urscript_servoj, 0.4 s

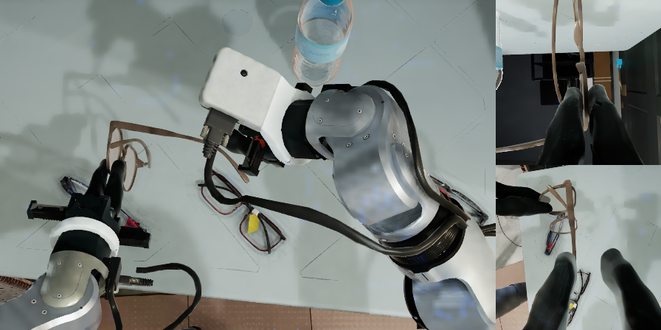R joints -94 -16 29 31 12 76 61, 373 56 269, 34 68 -66, 90 -43 2, 16. L joints -32 62 -9 -20 84 -53 -39, 361 174 192, 85 -14 -50, 18 98 4, 3. Camera 158 48 847, 29 -3 -96, -9 -100 0
servoj([-1.6466, -0.2792, 0.5067, 0.5431, 0.2033, 1.3206, 1.0562]) # right
rq_move(197) # right
servoj([-0.5649, 1.0745, -0.1528, -0.3552, 1.4610, -0.9334, -0.6802]) # left
rq_move(244) # left

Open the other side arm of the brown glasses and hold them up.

servoj([-1.3716, -0.4497, 0.4010, 0.3393, 0.2680, 1.0797, 1.1310]) # right
rq_move(194) # right
servoj([-0.4076, 1.0220, -0.0450, -0.3667, 1.3849, -0.8588, -0.4605]) # left
rq_move(255) # left
